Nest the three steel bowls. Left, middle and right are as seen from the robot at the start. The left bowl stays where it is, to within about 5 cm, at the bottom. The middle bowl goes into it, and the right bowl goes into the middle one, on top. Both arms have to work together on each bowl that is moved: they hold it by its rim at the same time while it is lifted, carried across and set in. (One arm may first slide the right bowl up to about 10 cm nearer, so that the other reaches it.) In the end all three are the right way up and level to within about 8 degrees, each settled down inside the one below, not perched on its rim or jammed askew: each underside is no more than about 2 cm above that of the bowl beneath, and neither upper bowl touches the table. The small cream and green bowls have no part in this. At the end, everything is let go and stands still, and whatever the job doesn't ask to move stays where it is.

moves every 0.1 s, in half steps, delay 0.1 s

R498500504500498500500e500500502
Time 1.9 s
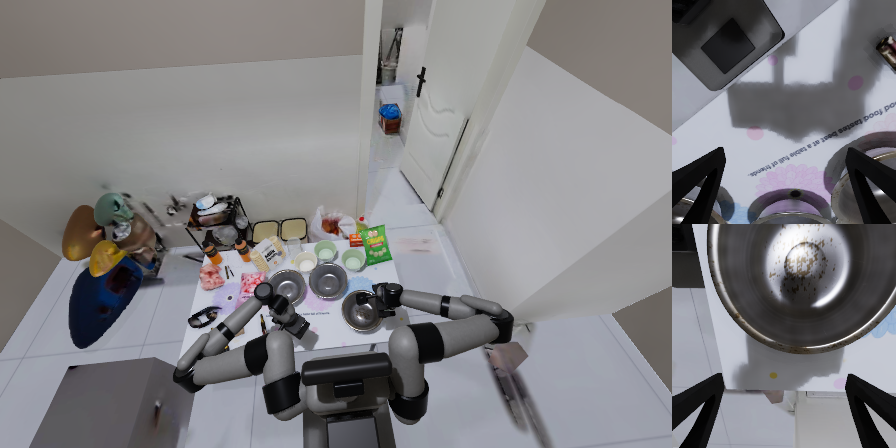C552 R542775355500600499488501599089e602686309 L453774332499600499413499550089e399711282

R484504514502492502500e495504509
R471506529506482505500e490508519 L498502496
R458508548507474507500e485510528
R448510552507468507500e478512536
R441508560509460505500e471512541
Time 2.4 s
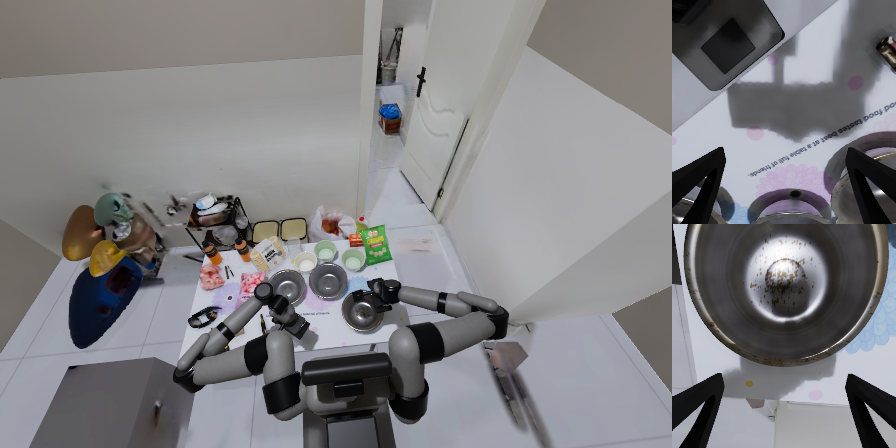C552 R536776363496600504473495596089e599688313 L453774332498600499413499550089e399711282

R432506563509454505500e467512545
R428506562510450503500e460510548
R427506556510448501500e454508549
R426504548508444497500e448504548
R431502544507444493500e444502548
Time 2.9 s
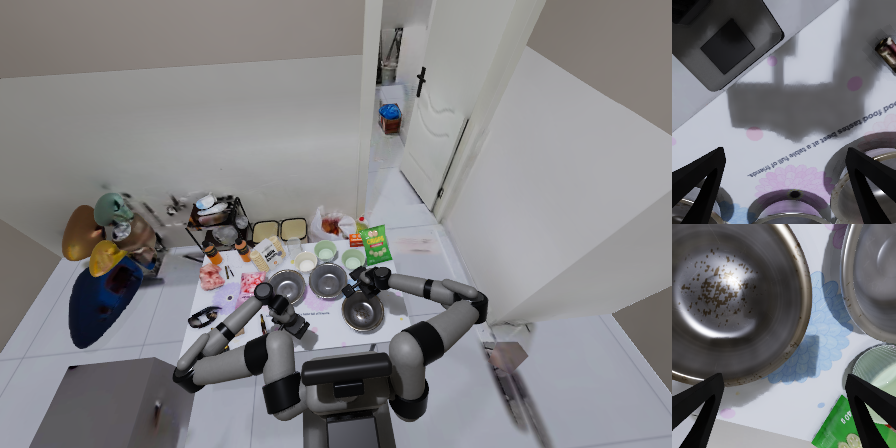C552 R520778379491599509434487574089e590690324 L453774332498600499413499550089e399711282

R439500541507446491500e442498546
R446500532505448489500e441496540
R453500525504450486500e444494536
R459498522504454486500e446494530
R468498516504462486500e451492525
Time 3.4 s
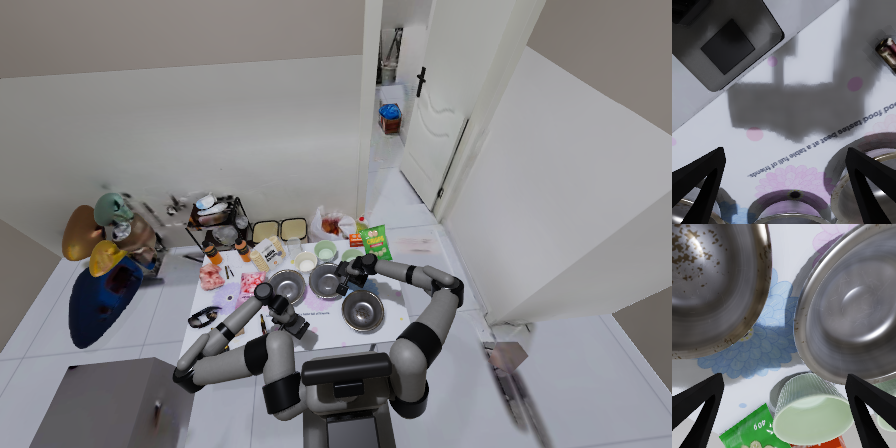C552 R509778387496599511408492538089e577689333 L453774332498600499413499550089e399711282

R479498512502470486500e458492519
R485498508501476488500e468496514
R489498505501486492500e479498508
R494500501500494496500e489500505
hold
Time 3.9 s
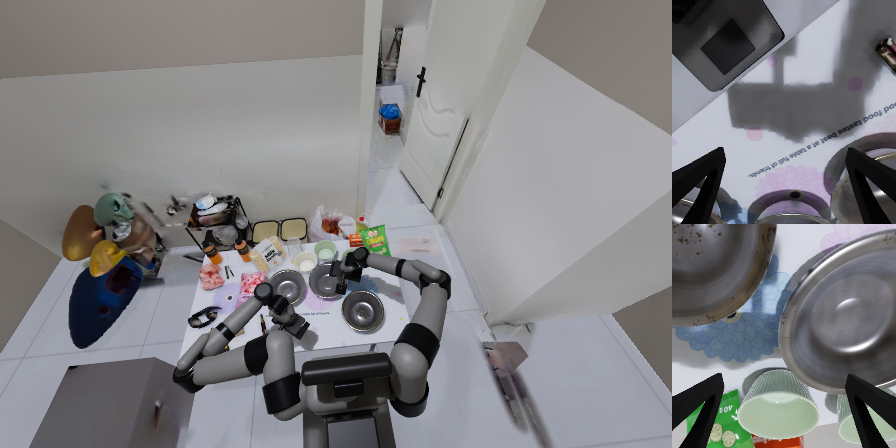C552 R506778389502599511402499522089e571688336 L453774332498600499413499550089e399711282

hold
hold
hold
L499502508e502502504
L497504528504496500500e505510511
L491506557508490499500e508518519
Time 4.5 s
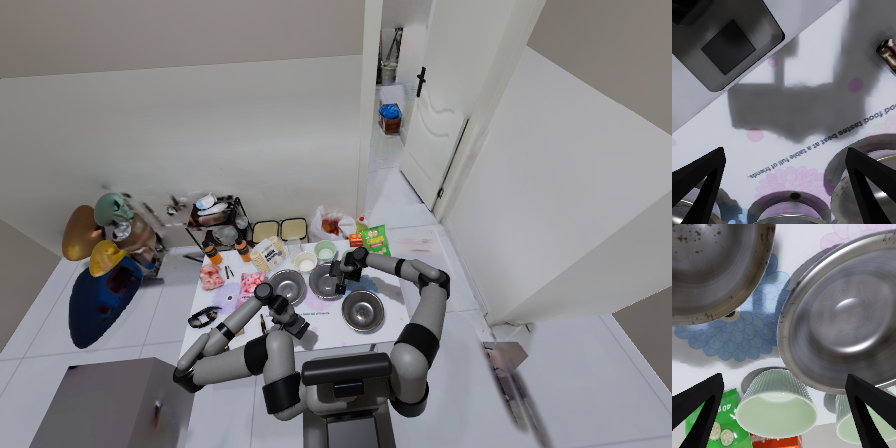C552 R506778389502599512402500521089e570688337 L453775333499600498413500549089e400712284

L488506583512486497500e513524528
L486506603515482496500e520530538
L491504616515482496500e527532549
L496504622515482496500e535530560
L506500625513484493500e540526569
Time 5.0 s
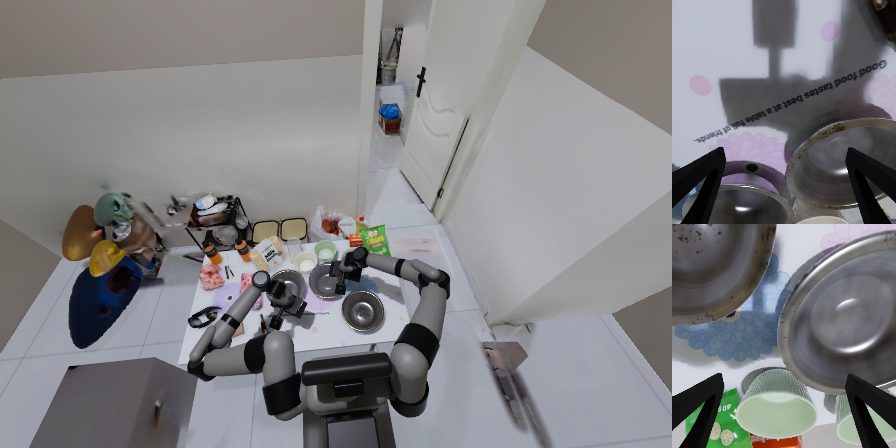C552 R506778389502599512402500521089e570688337 L448778359498599510406495534089e406718294

L516498621509486491500e548522574
L525496616507486493500e555514579
L536494607505490494500e560506577
L546494594503494494500e562498576
L551494580501496494500e563490570
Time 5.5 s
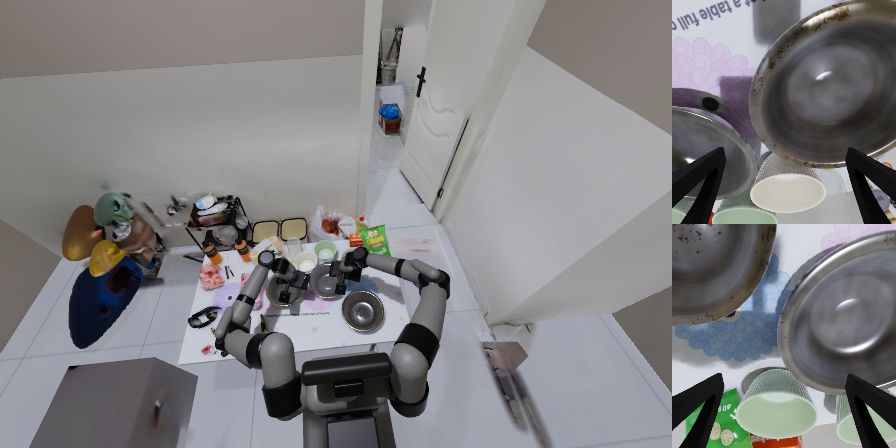C552 R506778389502599512402500521089e570688337 L452779386501599514402498521089e418721311

L553492566e561486561
L552492552498500498500e556484553
L548492538e550484542
L539492527498502500500e539486531
L524494515e524490519
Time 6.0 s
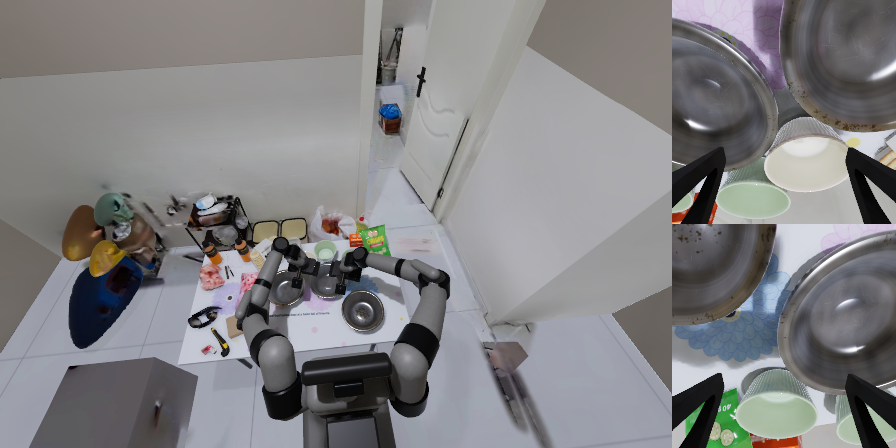C552 R506778389502599512402500521089e570688337 L462778398502599513402500520089e430719322

L513496506e511494509
L506498503
hold
hold
hold
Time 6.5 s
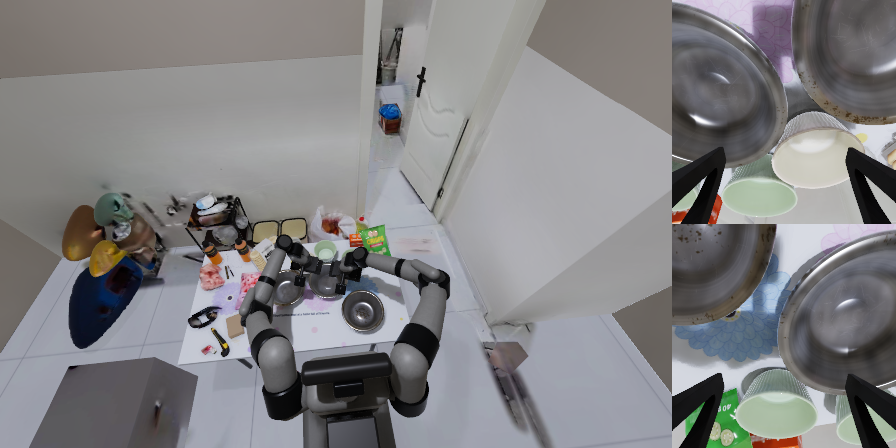C552 R506778389502599512402500521089e570688337 L463778398502599512402499520089e432718324

hold
hold
hold
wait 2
R500512500500500500460 L500512500500500500460
R500524498500500500460 L500524500500500500460
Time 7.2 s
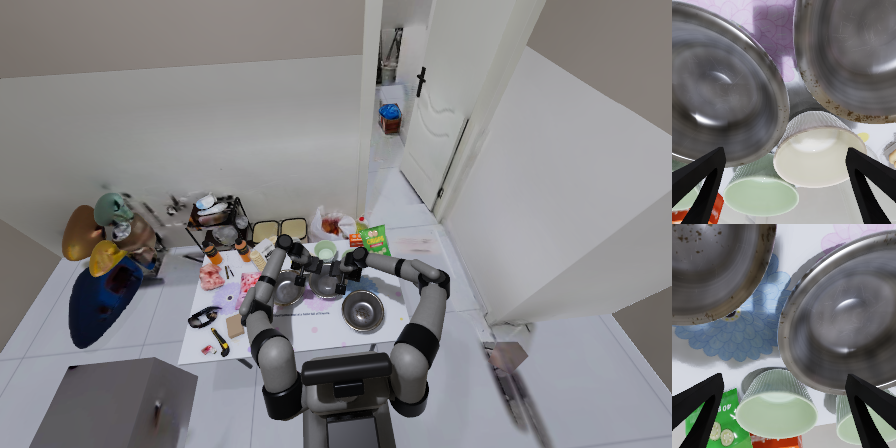C552 R506778390503599512402500521074e570688337 L463778399501599513402498521075e433718324

R500528498500502502460 L504530498498500498460
R497532494500502502480 L509532495498502498477e506510499
R498522498500502502495 L508520497500502498493e498494500
R496518500 L502516500
R496518502 L493512507
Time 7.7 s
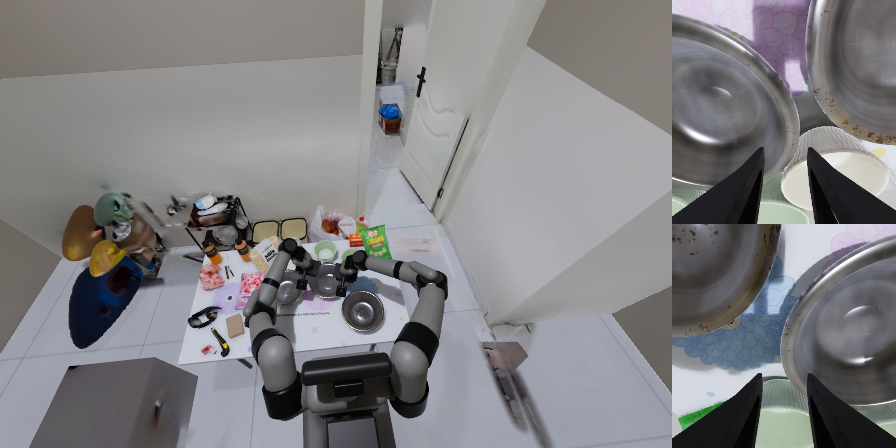C552 R507784389503599512402501521033e569691337 L464785398502599511403499522031e435721324

R496520500 L502516504
R494514497 L510514497e498484502
R496514498 L508512497e494474503
R496516500 L495506506
R498518498 L485506510
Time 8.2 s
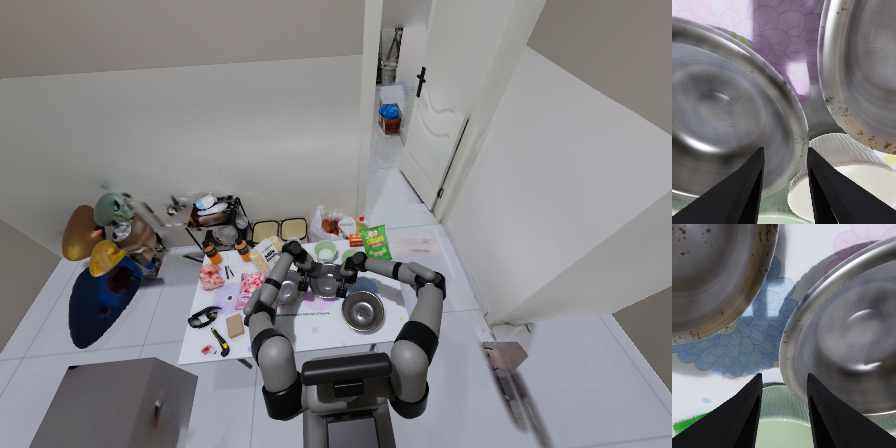C552 R506787389503599512402501521033e569693338 L465788398502599512403499523031e435720325

R496516498 L496512502
R496514500 L498514500e498476504
R496512502 L502514498e499472506
R498512500 L494506501
R498508500 L491498509
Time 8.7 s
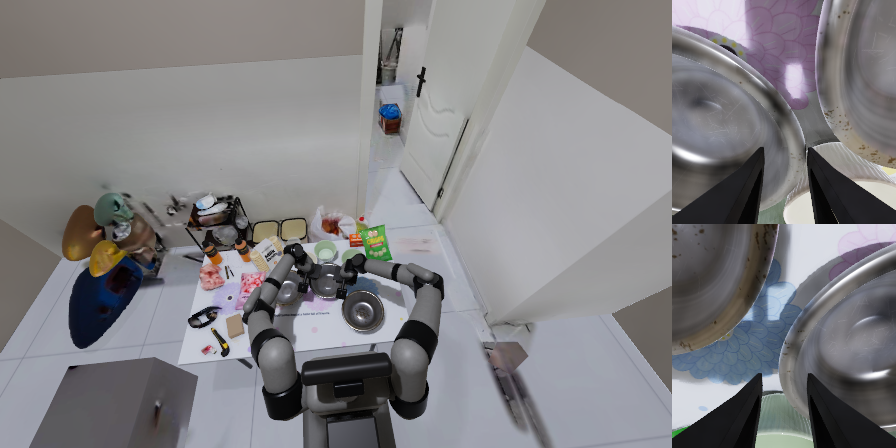C552 R506790389503599512402501521033e568695338 L465792398502599511403500523031e434717325

R496508500 L496504504
R496508500 L498508502e504482504
R496510500 L500508502e503478506
R498510500 L496502504
R498510500 L495502506
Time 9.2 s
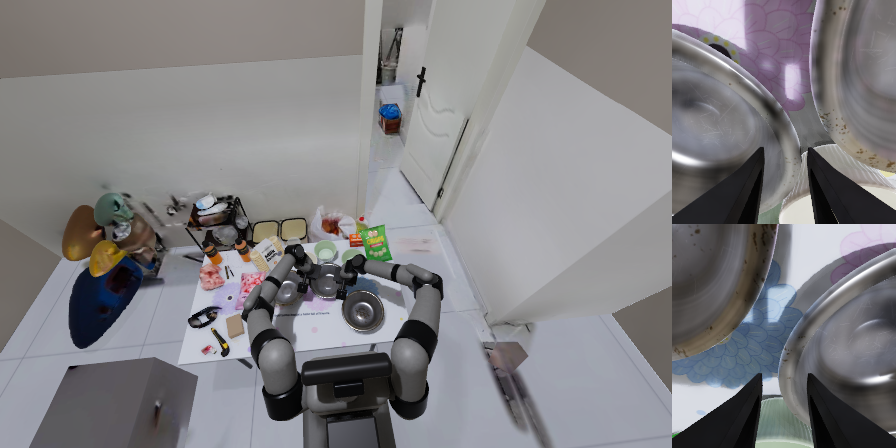C552 R506792389503599512402501521033e568696338 L465793398502599511403500523031e435715326

R496510500 L498506504
R496510500 L498508502
R496510500 L500508502e506488505
R498510500 L502506502e506486505
R498510500 L500504502
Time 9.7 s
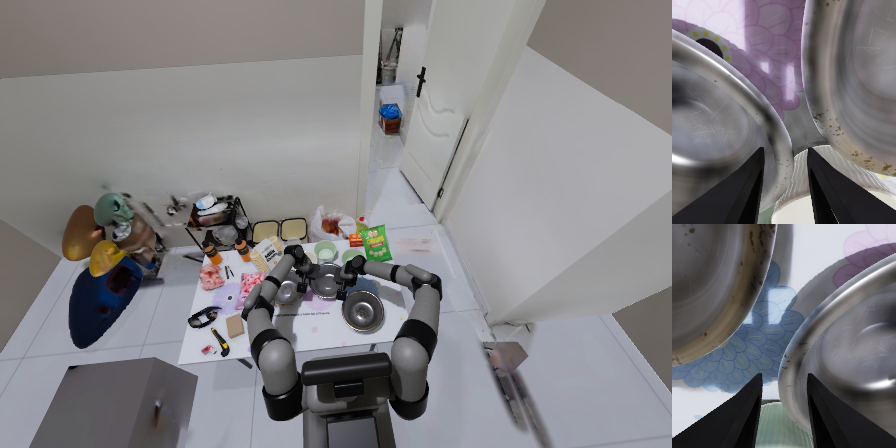C552 R506793389503599512402501521033e567697338 L463796398501599511403498523031e435714326

R496508500 L504500504
R496504500500502502468 L504500502500500498468
R496502500500502502468 L502500502500500500468
R500502500500502500484 L496502504500500502483
R502502500500502500489 L494502501500500502485
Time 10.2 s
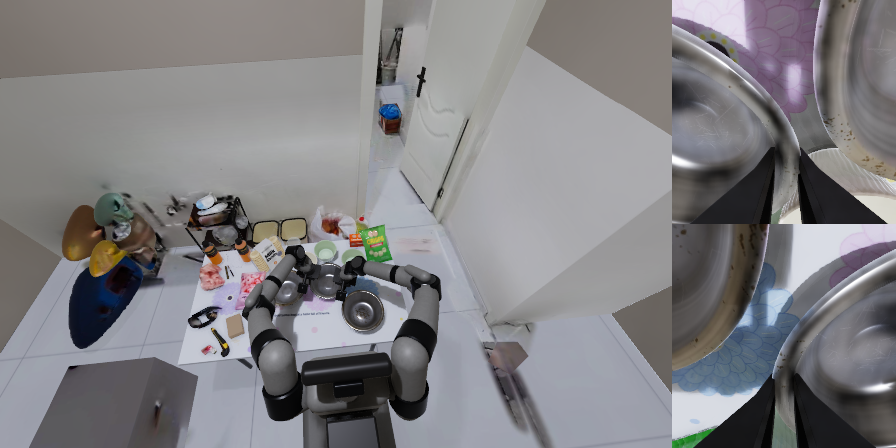C552 R506794389502599512402500521013e567697338 L465795398504599511403501523016e436713326

R502502500500502500489 L494502501502498502485
R502502500500502500489 L496502502502498502485
L494502501
hold
hold
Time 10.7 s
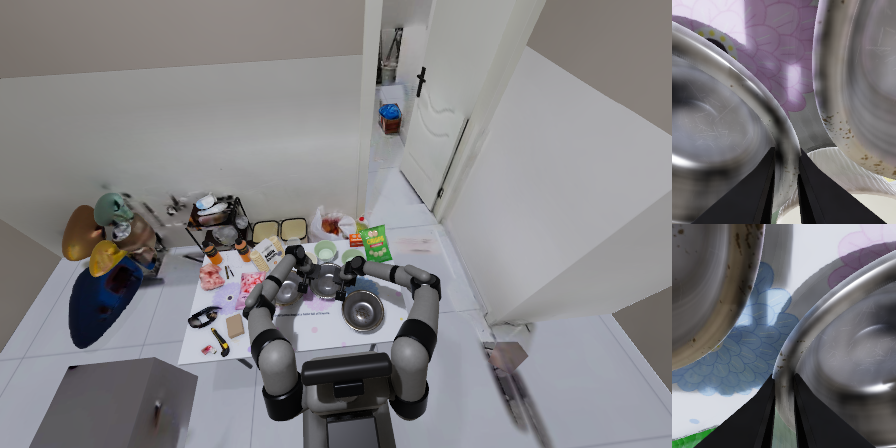C552 R505794389502599512402499521013e567697338 L465795399503599512402500522015e435713326

hold
R496482498 L496480500
R494462497 L494460499
R496436500 L490434501
R496418504 L492416503
R479422504502496498490 L472418499502498500490
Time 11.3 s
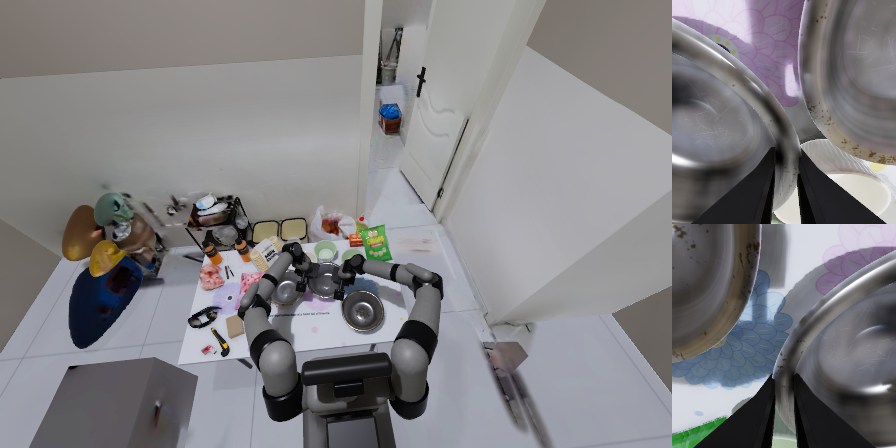C552 R503785388502599511402500522013e567693338 L463786397502599511402500521015e432708325

R464432502502492498490 L455426493502494500490e466436482
R462460500500492498490 L453458489500494500490e472452483
R472482501500492498490 L463484490500494500490
R478494499500492498490 L475494491500494498490
R480494502500494498490 L475498489
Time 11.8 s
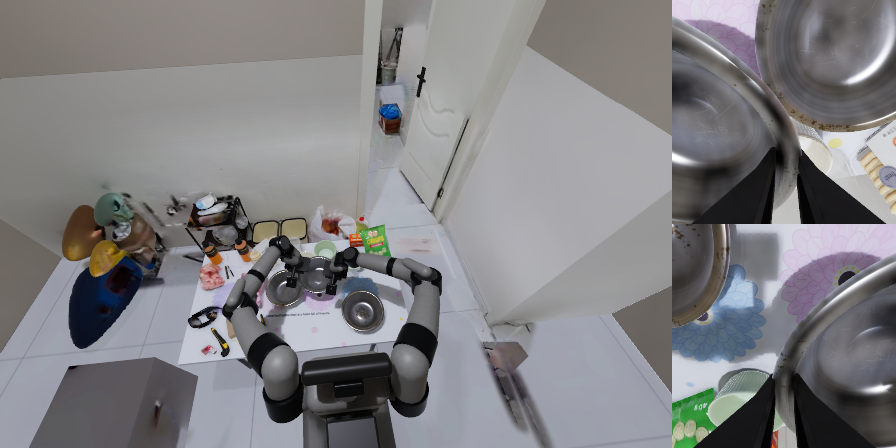C552 R494776387501599512401499517013e564689339 L454776395502599512401500516015e425699321

R477494503500494498490 L473496491500494500490
R478496501500492498490 L473498489500494498490
R480496502502492498490 L473498489500494500490
R479498504502494498490 L473498489498494498490e489484489
R479498504500494498490 L473500491498494498490
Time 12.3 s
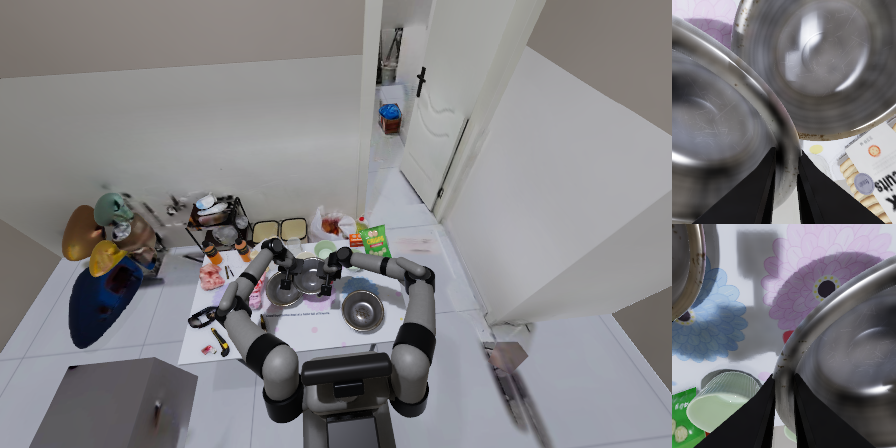C552 R487776387500599512401499512013e560690340 L447776393501599512401500512015e422697318

R477498505500494498490 L473498493500494498490
R475498505502494498490 L473498493500494500490
R477498503502492498490 L473500489500494500490
R479498504502492498490 L475502489500494498490
R477498505502492498490 L473502489500494498490
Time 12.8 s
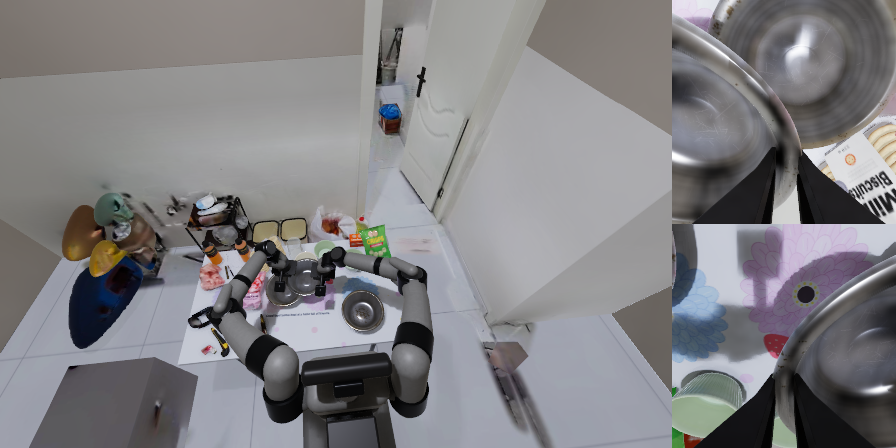C552 R480776387499599512400498507013e555692342 L439776391500599513400499507014e419695315

R488500503 L483502492
R488500503 L483500492498496498490
R483498504500494496490 L481500492
R481502504500494496490 L475502489500494498490
R479500506502494496490 L471504487500494498490
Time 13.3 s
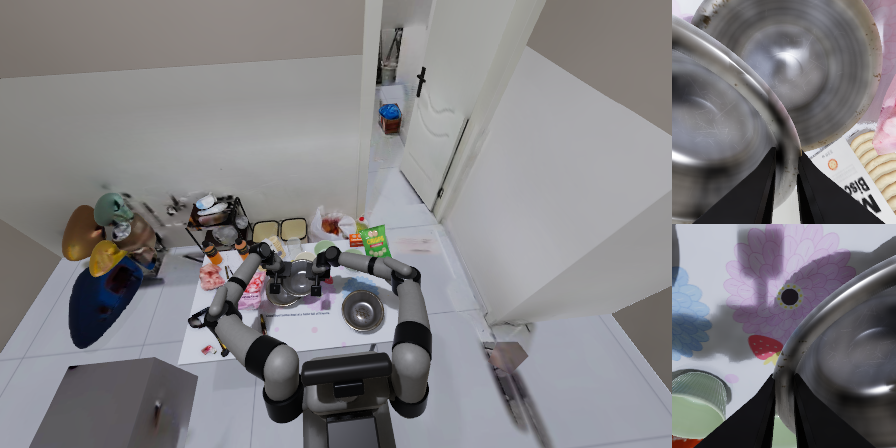C552 R475776386499599511400499503013e550694343 L433776389500599512400499503014e417695313

R477498505502492498490 L475500489500494498490
R479498506502492498490 L475502489500494498490
R479500506502494498490 L475502489500494498490
R489500505 L485500492
R489500505500496496490 L485502492498496498490
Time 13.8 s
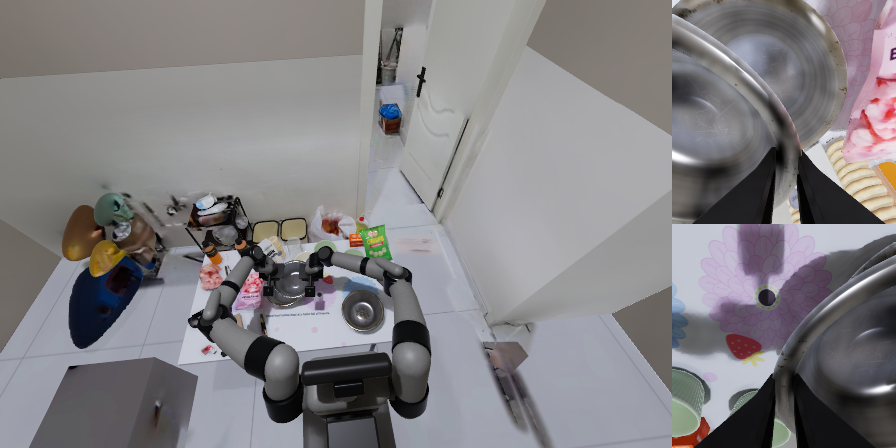C552 R468777386498599512400498498013e544695343 L427776387499599513400499498014e414694310

R487498507500494496490 L485502494
R483498506502494496490 L481502492500496498490
R485498504502494498490 L481502490
R487498505502494498490 L483502490498496498490
R489498505 L487502492498496498490
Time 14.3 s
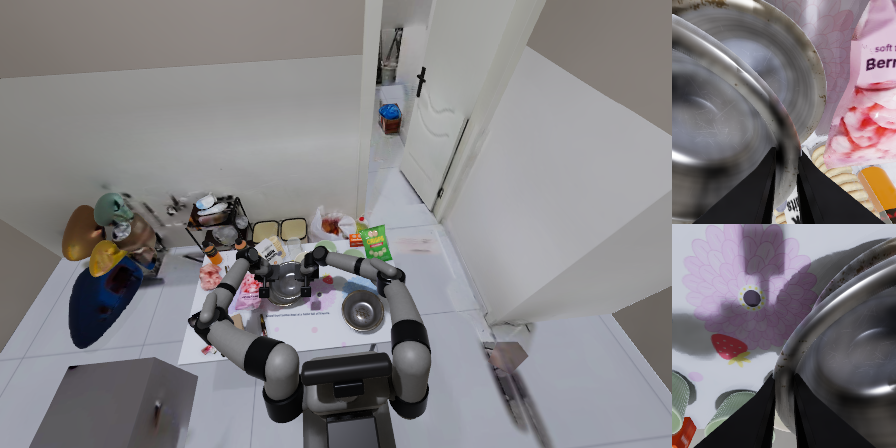C552 R463777386498599511400498495013e540697343 L422777385499599513400499495014e413693308

R489498507 L489502493
R491498507502496496490 L489502493500496498490
R493498507502496496490 L491502493
R495498506 L493502495
R499498508 L496502498
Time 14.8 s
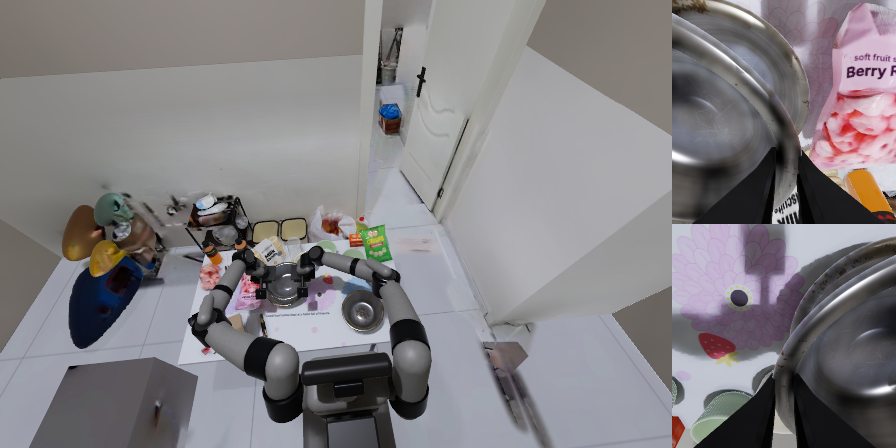C552 R460777385498599511400499493013e536698343 L418777384498599513400499493014e412693307

R499498508502496498490 L496502496498498498490
R497496508 L494502495
R497496506 L498500496
R497496508 L496502496500498498490
R497496508 L496502496
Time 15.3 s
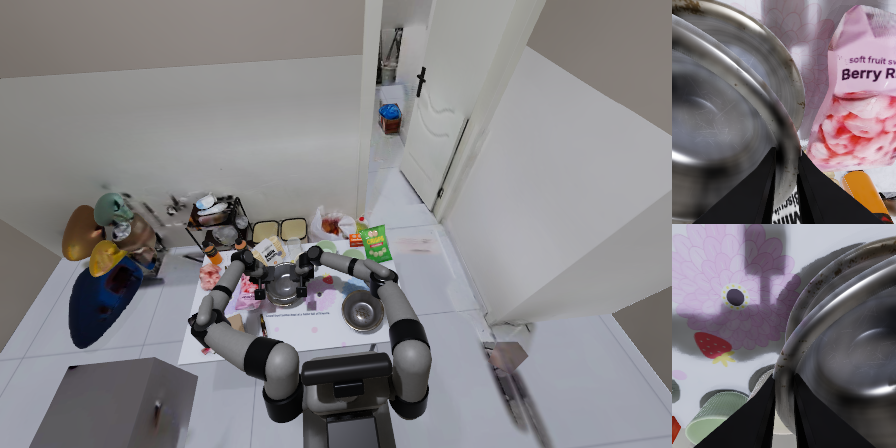C552 R458777386498599511400499491013e534698343 L417777384498599513400499492014e411693306

R499498508502498498490 L494502495
R499498508 L496502496498498498490
R499496508502496498490 L496502496
R497496508 L498500496
R497496506 L496502496
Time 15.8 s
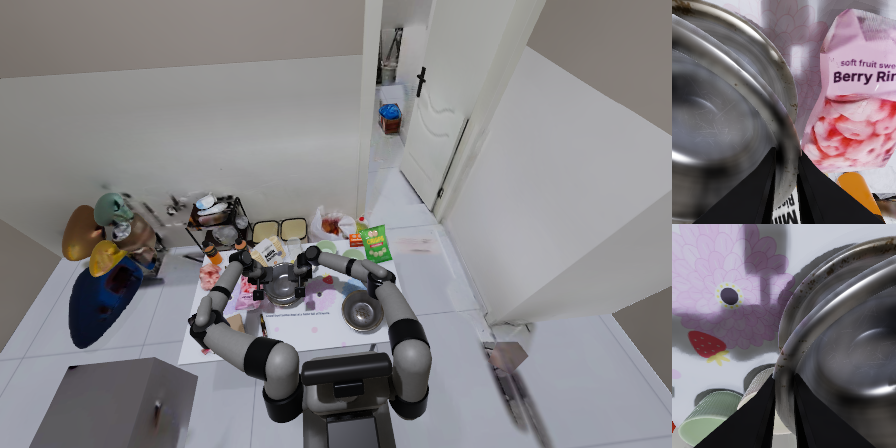C552 R457777386498599511401499490013e533698343 L415777383498599513400499490014e411693306

R499498506 L497502494498498498490
R497498506 L497502494
R499498508 L496502496
R501498508
R503496508 L502502498
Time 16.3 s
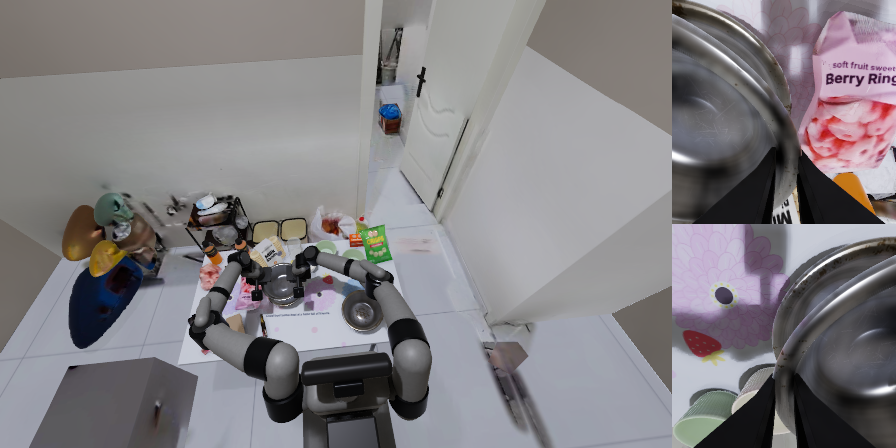C552 R455778385498599511401499489013e531699342 L414777382497599513401499490014e411693305

R505496509 L504502498
R505496509 L504502498
R505496507 L504502498
R506498505
R504498504
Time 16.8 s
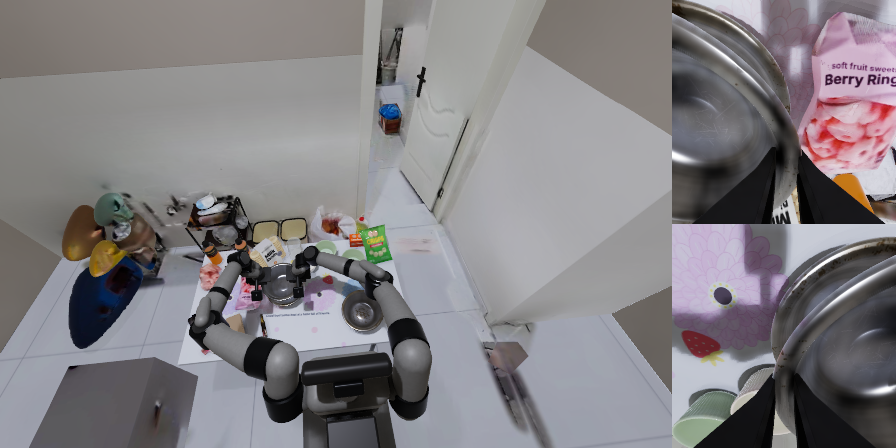C552 R455778385498599511401499489013e531699342 L414777383498599512401499489014e411693305

R504500504
R504500502
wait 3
R502510502 L502510498
R502520502 L500520500
R502526502 L500524500
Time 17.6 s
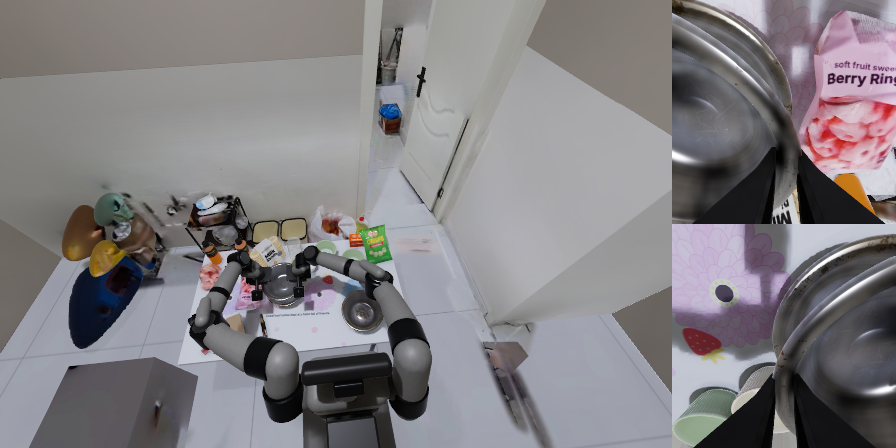C552 R455778386498599512401500488013e531699342 L414778383499599513401500489014e411694306

R500526498 L498526498
R498524498 L498522500
R500522498 L500520502
R500520498 L498518502
R498518498 L498516502
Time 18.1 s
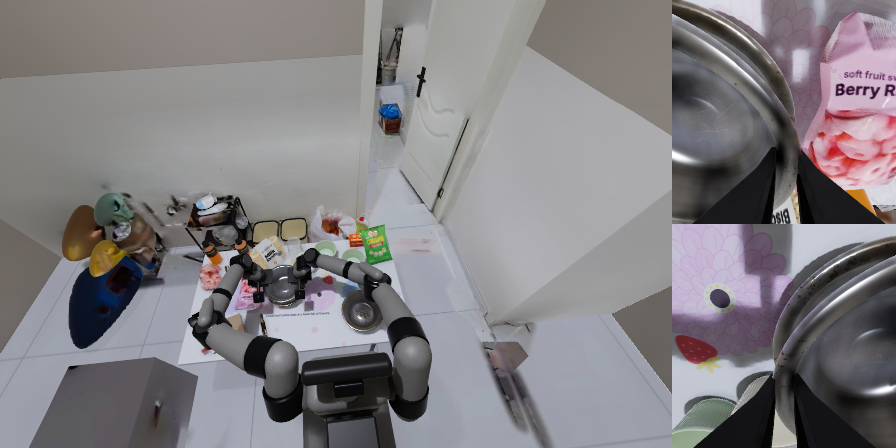C552 R456783386498599511401500489013e530702342 L415783383499599512401500489014e411697306

R496518498 L498514502
R498516498 L498514502
R500514500 L498512502
R500514500 L498512502
R498512498 L498510502
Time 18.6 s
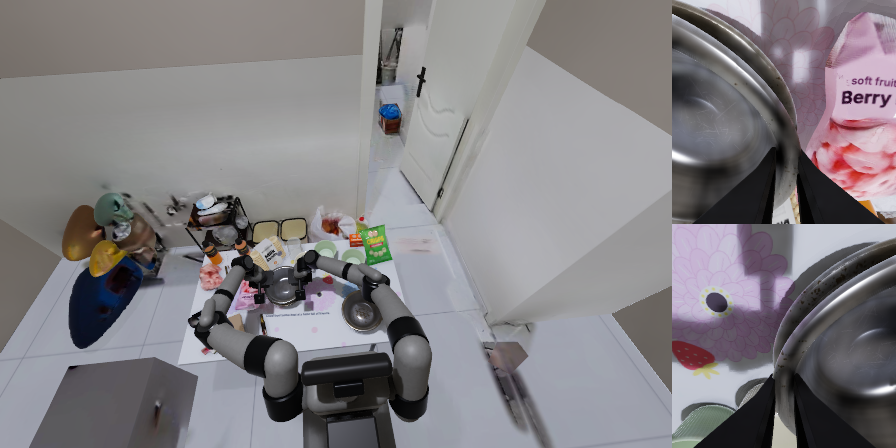C552 R456786386498599511401499489013e529703342 L415786383499599512401500489014e411698307

R498512498 L498508502
R498510498 L498508502
R498512498 L498508502
R498512498 L498510502
R498512498 L498510502
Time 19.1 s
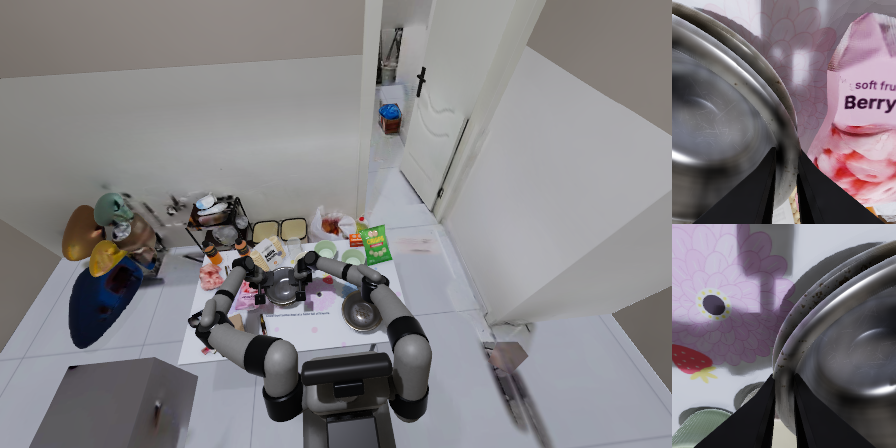C552 R456788386498599511401499489013e528704341 L415788383499599512401500489014e412699307

R498512498 L498510502
R498510498 L498508502
R498510498 L498508502
R498512498 L498510502
R498512498 L498510502
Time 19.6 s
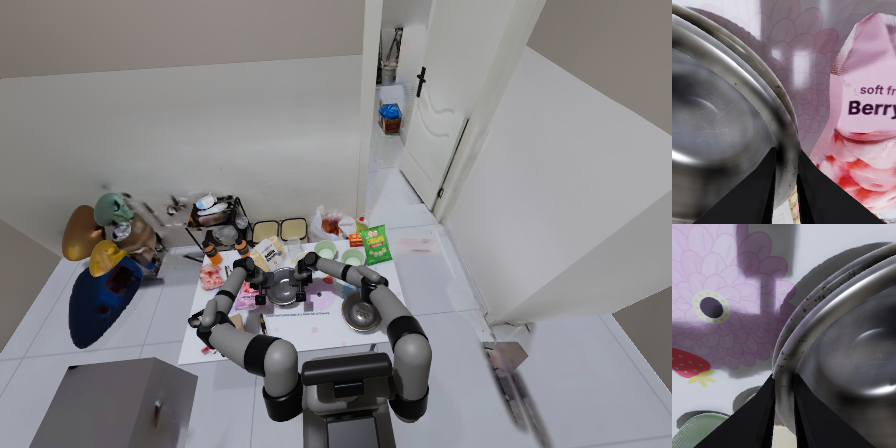C552 R456790386498599511401499489013e528705341 L415789383499599512401500489014e412700307

R498510498 L498508502
R496506498500498502519 L498504502502500500516
R496504498500498502519 L498502502502500500516
R494502497500500502516 L496500502502500502514
R491502491
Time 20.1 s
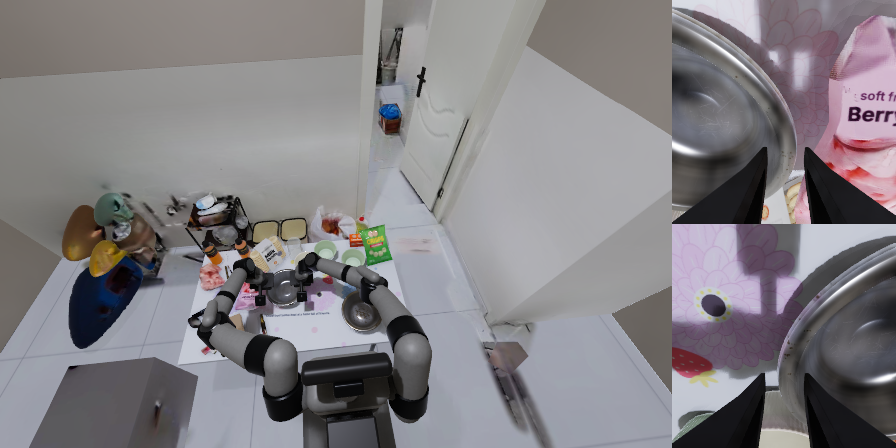C552 R457791387499599513401501489030e528705341 L414790382498599512401500489029e412701307

R489500491
R491500493
R491498495
R493500495
R496500498
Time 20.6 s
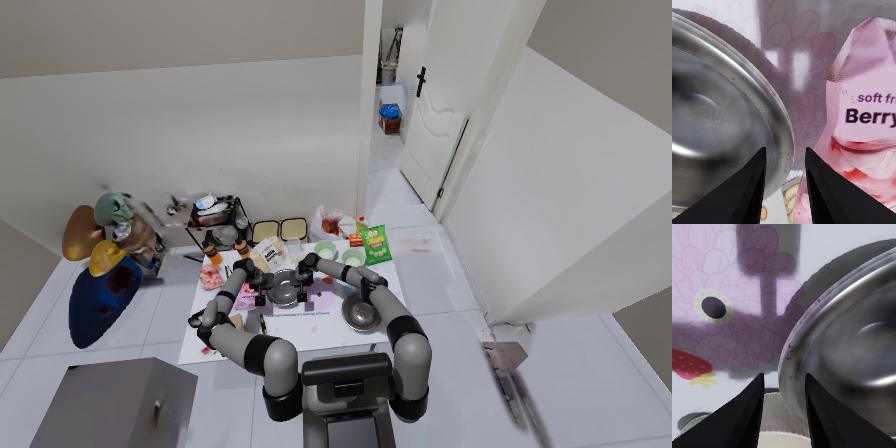C552 R457791387499599512401500489030e528704341 L414791382498599512401499489029e412700307

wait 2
R498472498 L502472500
R498446498 L502446500
R501416506502500498508 L498414504500500500508
R507404509502500498508 L495398506502498500508
R507410509502500498507 L495406506502498502507
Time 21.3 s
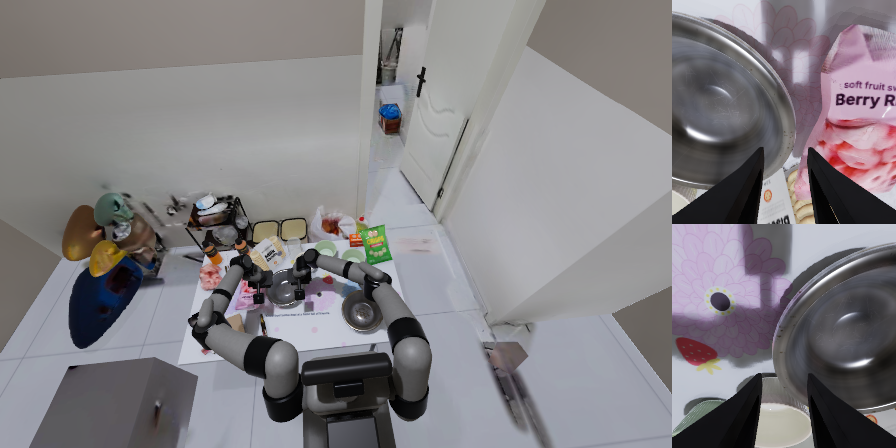C552 R456778385498599511401499488036e531699342 L415777382499599512401501488035e411694306

R507422511 L494422501
R505458507 L498458500
R506486505 L498488498
R506500501 L500502496
R504502498 L500502496
